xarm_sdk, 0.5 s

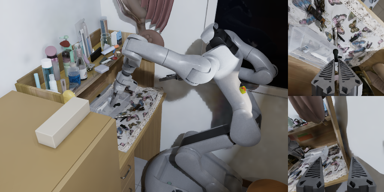R 327 -264 174, 91 0 -41, -12 -96 -27, 118. L 562 76 119, 38 17 -91, -49 87 -4, 13. Camera -124 1236 1090, 31 -77 -56, -93 -37 0
right.set_servo_cartesian([326.7, -264.5, 174.5, -146.5, -60.8, -37.2])
right.set_gripper_position(839)
left.set_servo_cartesian([562.2, 75.6, 118.5, -177.4, 24.3, -149.4])
left.set_gripper_position(93)

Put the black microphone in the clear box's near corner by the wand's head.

left.set_servo_cartesian([598.4, 67.9, 120.8, -181.7, 28.2, -172.5])
left.set_gripper_position(66)
